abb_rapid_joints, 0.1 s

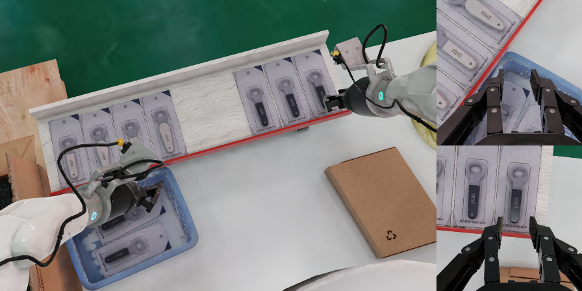R joints -71 47 87 77 -104 -64 119, 552 -278 171, 39 6 -92, 10 -99 -2, 34. L joints 76 -44 -88 -80 84 52 -66, 485 146 148, 28 -40 -87, -80 -61 3, 34. Camera 226 73 1201, 27 -7 -96, -27 -96 0
T_ROB_R: MoveAbsJ [-70.6,47.0,87.4,76.9,-103.9,-64.2,119.0], vmax, fine, tool0;
T_ROB_R: g_MoveTo 33.7;
T_ROB_L: MoveAbsJ [76.5,-44.2,-87.7,-79.7,83.8,51.7,-65.9], vmax, fine, tool0;
T_ROB_L: g_MoveTo 33.6;

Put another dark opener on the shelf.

T_ROB_R: g_MoveTo 34.3;
T_ROB_L: MoveAbsJ [77.0,-41.3,-88.8,-78.3,80.8,53.3,-58.4], vmax, fine, tool0;
T_ROB_L: g_MoveTo 34.3;
